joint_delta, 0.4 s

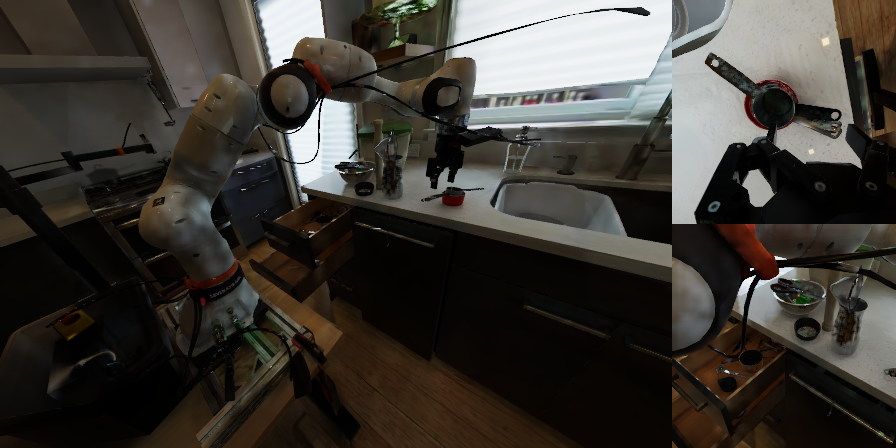R joints -25 43 -6 -64 5 106 -101, 660 -358 80, -2 2 -100, -94 34 3, 77. Camera -85 -565 384, 61 61 -50, 64 -75 -13

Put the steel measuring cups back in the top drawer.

R521464477430509545636508
